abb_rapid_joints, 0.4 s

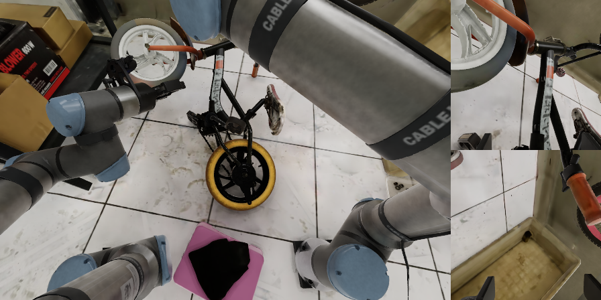R joints -46 -100 -75 -114 36 -12, 610 -232 447, 42 -72 -56, 72 -11 69, 88. L joints -77 -81 -138 -2 51 -14, 517 133 291, 71 -49 -51, -14 -80 58, 88. Camera 76 -9 741, 44 -3 -90, -3 -100 2
T_ROB_R: MoveAbsJ [-46.5,-100.0,-75.4,-113.6,36.2,-11.7], vmax, fine, tool0;
T_ROB_R: g_MoveTo 87.6;
T_ROB_L: MoveAbsJ [-77.3,-81.2,-137.9,-2.1,50.5,-14.1], vmax, fine, tool0;
T_ROB_L: g_MoveTo 87.6;

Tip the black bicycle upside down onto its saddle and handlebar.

T_ROB_R: MoveAbsJ [-47.8,-111.5,-69.5,-111.7,21.9,-29.7], vmax, fine, tool0;
T_ROB_L: MoveAbsJ [-87.3,-108.9,-135.8,38.9,51.9,-32.4], vmax, fine, tool0;
